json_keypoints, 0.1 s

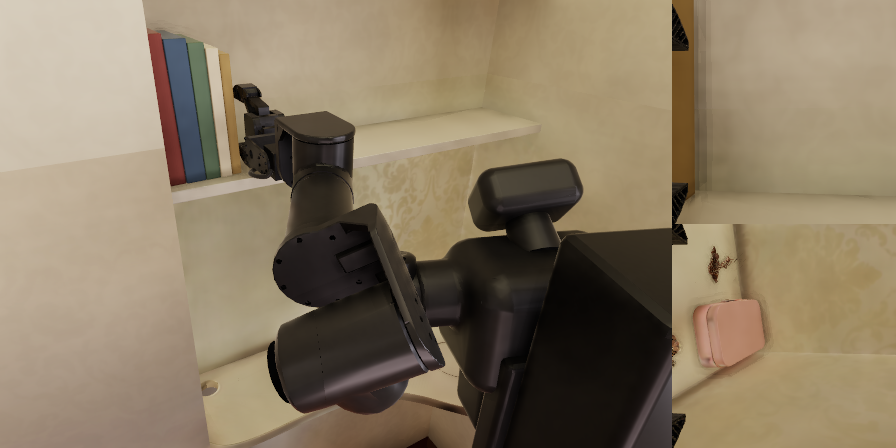R 262 -225 192, 95 13 -28, 13 -99 -2, 105. L 318 438 694, 93 36 -1, -1 0 -100, 86. Camera -509 377 914, 87 -12 -48, -14 -99 0
{"right": {"points": [148.1, -241.0, 225.8, 253.8, -162.9, 193.0, 270.4, -287.0, 190.2]}, "left": {"points": [206.6, 394.4, 695.3, 317.8, 437.8, 641.1, 319.1, 437.5, 746.7]}}

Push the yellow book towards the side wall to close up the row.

{"left": {"points": [172.4, 382.3, 700.0, 284.5, 424.2, 646.6, 285.2, 424.1, 751.9]}}
